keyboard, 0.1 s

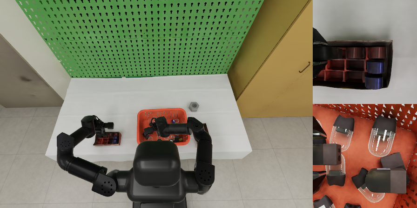R 1 1336 530, 3 100 8, -34 -6 94, 50. L -486 1280 507, 0 100 0, 1 0 -100, 22. Camera 1403, -2 85 53, 100 2 0

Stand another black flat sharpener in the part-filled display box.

R> f3 x1 L> f3 x22
